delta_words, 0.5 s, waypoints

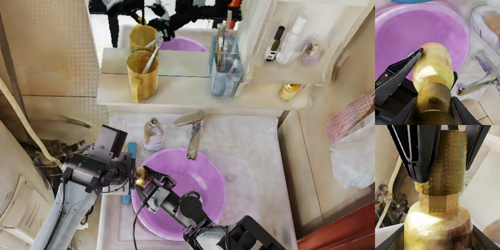R -56 894 345, -77 -5 63, 59 -44 68, 51. L -76 834 326, 33 89 32, -1 -33 94, 29. Camera 1058, 7 86 50, 100 -9 0

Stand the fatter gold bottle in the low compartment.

R left 2 down 3 near 3 ccw 1 close 12 L right 1 down 17 near 2 tipnear 2 ccw 1 tipleft 1 close 11
